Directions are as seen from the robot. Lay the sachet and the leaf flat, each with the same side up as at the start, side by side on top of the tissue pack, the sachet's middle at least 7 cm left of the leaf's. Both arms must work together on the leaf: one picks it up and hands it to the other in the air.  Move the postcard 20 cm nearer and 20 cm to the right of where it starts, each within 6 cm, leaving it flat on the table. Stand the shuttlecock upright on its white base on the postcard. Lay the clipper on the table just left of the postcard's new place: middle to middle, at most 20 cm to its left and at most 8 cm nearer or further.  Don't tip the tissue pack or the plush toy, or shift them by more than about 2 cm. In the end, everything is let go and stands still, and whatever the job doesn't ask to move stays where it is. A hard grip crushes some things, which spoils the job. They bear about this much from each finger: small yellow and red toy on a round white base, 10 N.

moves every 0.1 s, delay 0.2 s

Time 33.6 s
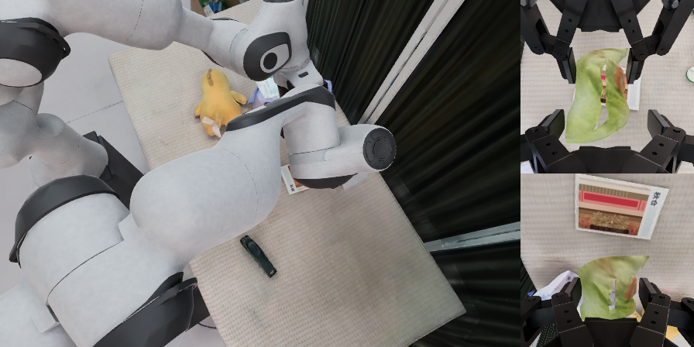C573 R534706333481591537412501453058e460592251 L528704342521588457411498454085e416591336

L508512501
L508511502
L508510502
L508510501
L507509501
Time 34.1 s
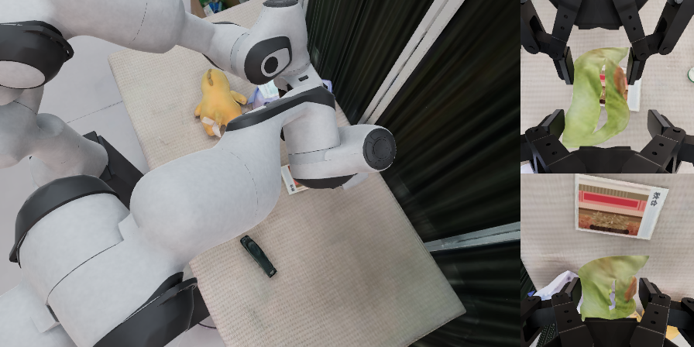C573 R534706333481591537412501453058e460592251 L528706341521588457411498454085e417592336

L506507501500501500471
L505503501500501500471
L504500502499500500474
L501498501499500500490
L500498502499500500492
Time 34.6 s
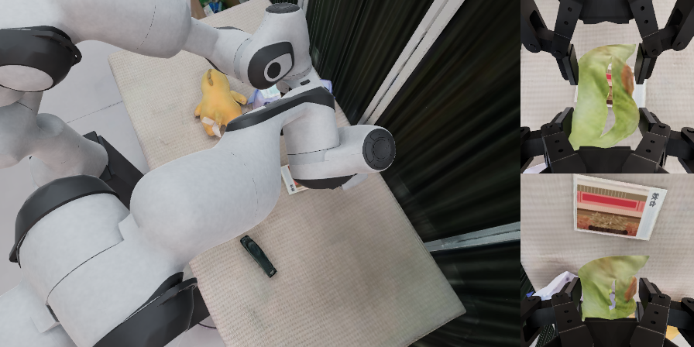C573 R534707333481591537412501453058e460592251 L530708341521588458411500455065e419593335

R499499501 L500498502499500500492
L500498502500500500492
L500499502
hold
hold
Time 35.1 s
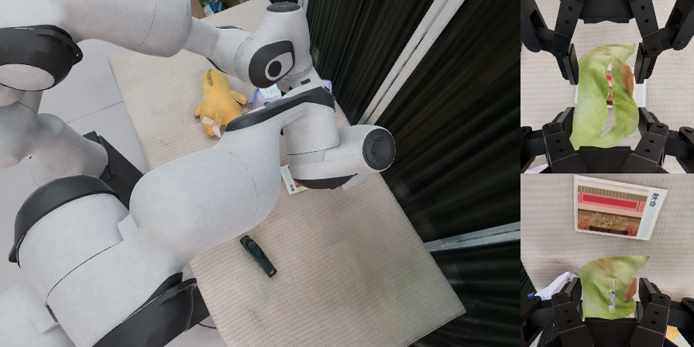C573 R534707333481591537412501453058e460591251 L530708341521588457410500455064e419594336

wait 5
R499500500500499500527
R499500500500499500527
R499500500500499500527
R500500500500499500522
R502500500500500500510 L498501498
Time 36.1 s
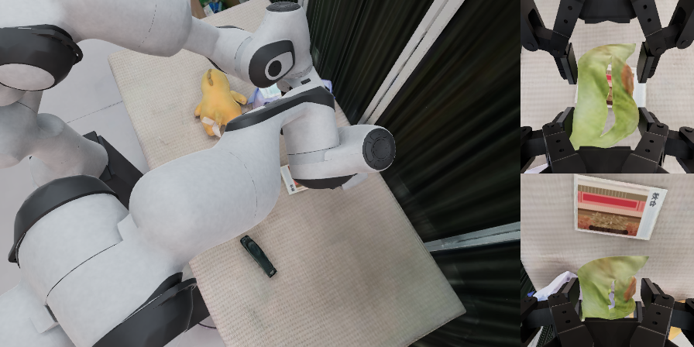C573 R534706333481591537412501453069e460591251 L530708342521588457411500455064e419594336

R503501500 L497502496
R503501500 L497502495
R503501500 L497502495
R503501500 L497502496
R503501500 L497501497
R503501500 L497501499
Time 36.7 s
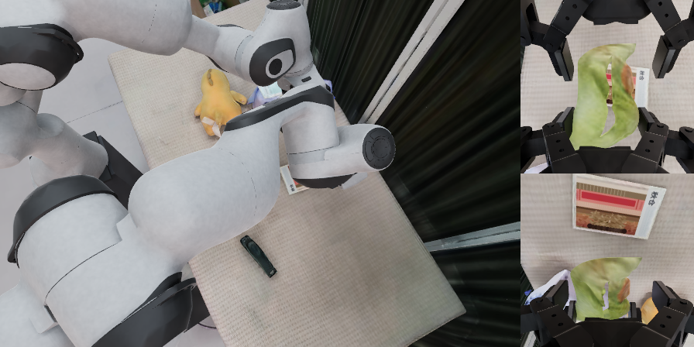C573 R533706333480591537412501452085e460591251 L531708342521588457411500455064e419594336

R502501500 L497500501
R504490496 L498500501
R506480492 L498499502
R509470487 L499499501
R509463483 L499499501
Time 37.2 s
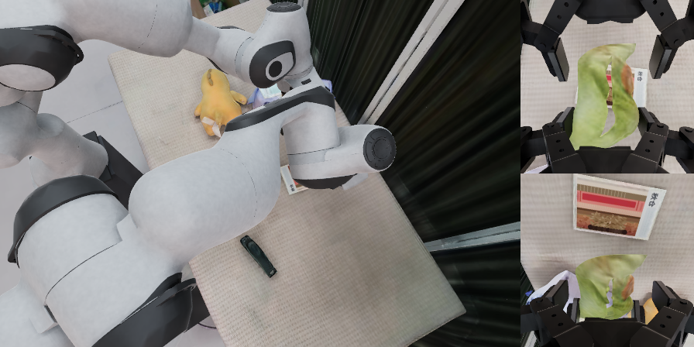C573 R534706333481591537412501452085e459591251 L530708341521588457410500456064e419594336

R511466477 L502500515500502500490
R512472474 L505501529500504500490
R511479473 L507502540500507500490
R512485471 L511504548500510500490
R512488471 L514506552500511500490
